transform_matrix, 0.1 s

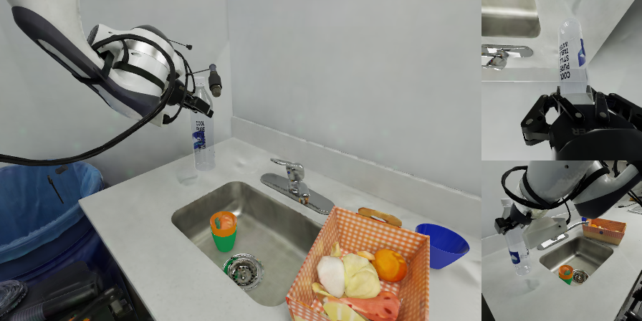R 628 284 368, 77 5 -64, -6 100 1, 66. Camera 193 -345 614, 60 64 -49, 72 -69 -3
matrix: -0.639 -0.060 0.767 0.628 -0.035 0.998 0.050 0.284 -0.769 0.005 -0.640 0.368; gripper: 0.066

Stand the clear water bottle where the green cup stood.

matrix: -0.599 -0.160 0.785 0.591 -0.095 0.987 0.129 0.307 -0.795 0.003 -0.606 0.394; gripper: 0.026
